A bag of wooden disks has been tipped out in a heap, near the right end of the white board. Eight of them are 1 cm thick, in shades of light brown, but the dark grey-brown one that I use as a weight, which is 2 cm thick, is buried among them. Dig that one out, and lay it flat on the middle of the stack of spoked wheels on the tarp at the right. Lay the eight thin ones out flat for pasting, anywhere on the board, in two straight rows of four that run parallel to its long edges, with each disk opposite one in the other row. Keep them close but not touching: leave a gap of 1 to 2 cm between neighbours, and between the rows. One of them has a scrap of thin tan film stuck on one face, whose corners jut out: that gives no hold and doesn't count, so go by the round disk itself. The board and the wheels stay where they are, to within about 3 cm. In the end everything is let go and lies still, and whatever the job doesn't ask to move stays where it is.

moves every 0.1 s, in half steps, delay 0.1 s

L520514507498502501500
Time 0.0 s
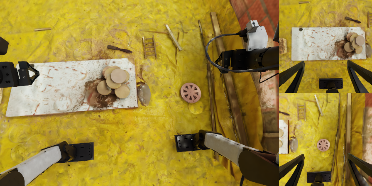C573 R584603312498589545600499507098 L406602298497588546600500507099

L541528517497504502500
L576550530494510505500
L595558543494512509500
L608566553494514512500
L613572563491514514500
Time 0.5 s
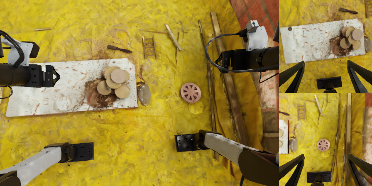C573 R584603312498589545600499507098 L423613302501592538600503492099

L613580570488514514500
L615584569486514515500
L615584566488516517500
L618580566489518516500
L623572570492520513500
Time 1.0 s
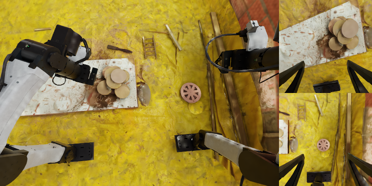C573 R584603312498589545600499507098 L449633312496597522596510472099

L624568571493520510500
L621570566493518510500
L616574560493516510500
L587570545494510509500
L559562531496506508500
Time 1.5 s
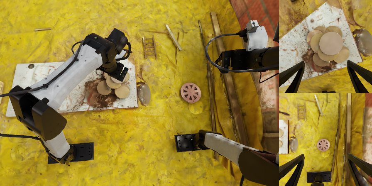C573 R584603312498589545600499507098 L475651324493599516589513456099

L523534517
L506508515
L500494513
L500492513
L501492512
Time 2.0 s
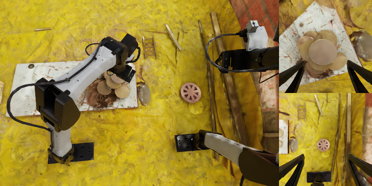C573 R584603312498589545600499507098 L478656324491599513588514454099

L500492510
L499496508
L497502502
L497504500
L499504498
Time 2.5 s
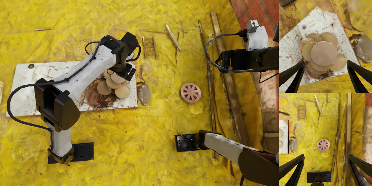C573 R584603312498589545600499507098 L479655326491598516588515456099

L498504497
L498502497
hold
hold
hold
hold
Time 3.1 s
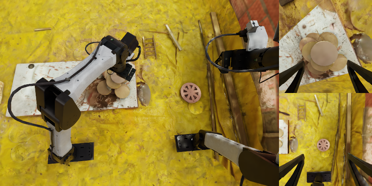C573 R584603312498589545600499507098 L478655326490598515588515456099

hold
L495518504
L492534509
L489544508
L489546508
L492538509
L496530511
L496530508
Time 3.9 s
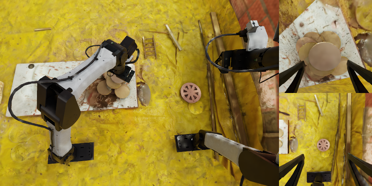C573 R584603312498589545600499507098 L477661326490598515589516457099

L494532505
L492528503
L492520503
L496512505
L495510504
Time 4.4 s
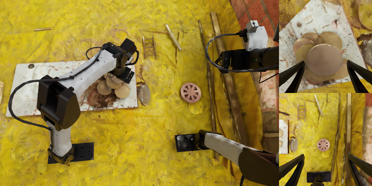C573 R584603312498589545600499507098 L477664326490598515589515457099

L496508501
L496508501
L496506501
L497502502
hold
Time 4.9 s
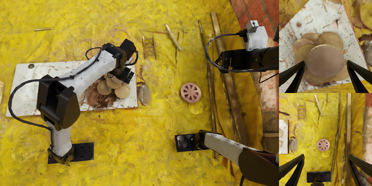C573 R584603312498589545600499507098 L476665327490598515589516456099

hold
hold
hold
L502500499499500498493
L502500499499500498493
L502500499499500498481
